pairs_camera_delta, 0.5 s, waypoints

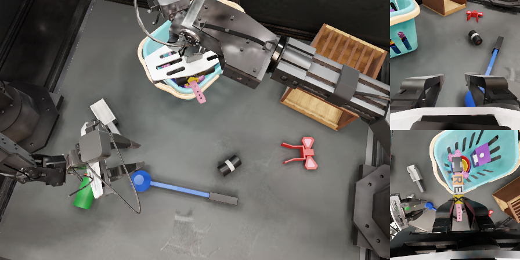R -9 -105 560, -7 12 99, 92 -37 11, 25. L -126 55 633, 79 -5 61, 28 92 -29, 43. Camera 700, -1 -29 -96

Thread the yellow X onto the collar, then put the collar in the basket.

R: position x=+11 y=-57 z=+38 rotation rx=+9.1 ry=+10.2 rz=+48.3 grip=-25 | L: position x=+0 y=+0 z=+0 rotation rx=-0.1 ry=+0.1 rz=+0.0 grip=+1
